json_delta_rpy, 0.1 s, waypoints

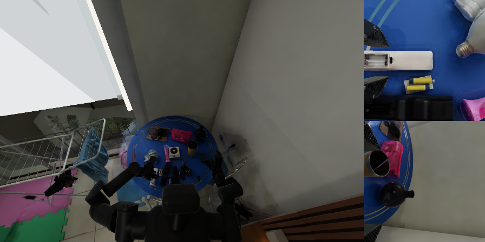R 477 -216 299, 94 15 -30, 15 -99 -3, 108. L 350 220 39, 14 -2 -99, -11 -99 0, 52. Camera -54 -2 1260, 65 0 -76, 2 -100 2

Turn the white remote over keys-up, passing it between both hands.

{"right": {"position": {"x": 0.3, "y": -5.5, "z": -2.0}, "rotation": {"roll": -0.5, "pitch": 0.2, "yaw": -0.4}}, "left": {"position": {"x": -1.1, "y": 3.2, "z": -24.6}, "rotation": {"roll": 0.6, "pitch": 0.3, "yaw": 0.1}}}
